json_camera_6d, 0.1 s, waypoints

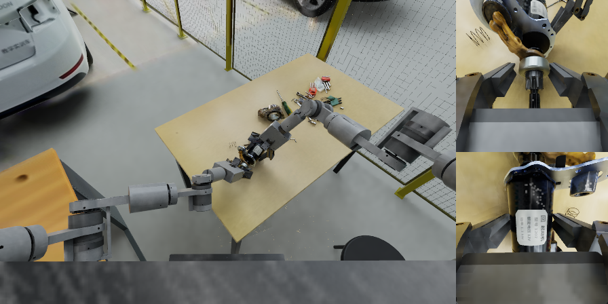R 122 6 1012, -45 46 77, -74 -67 -3, 65. L 68 68 970, 43 -4 90, 82 44 -37, 54. Base. Camera 869, 0 -57 -82
{"right": {"position": [0.122, 0.006, 1.012], "rotation": [-0.499, 0.585, -0.639, -0.742, -0.670, -0.033], "gripper": 0.065}, "left": {"position": [0.068, 0.068, 0.970], "rotation": [0.383, -0.898, -0.218, 0.817, 0.439, -0.374], "gripper": 0.054}, "base": [0.000, 0.000, 0.000]}

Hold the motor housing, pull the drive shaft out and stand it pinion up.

{"right": {"position": [0.122, 0.006, 1.013], "rotation": [-0.499, 0.582, -0.642, -0.743, -0.669, -0.029], "gripper": 0.023}, "left": {"position": [0.069, 0.068, 0.969], "rotation": [0.382, -0.897, -0.221, 0.814, 0.440, -0.380], "gripper": 0.000}, "base": [0.000, 0.000, -0.001]}
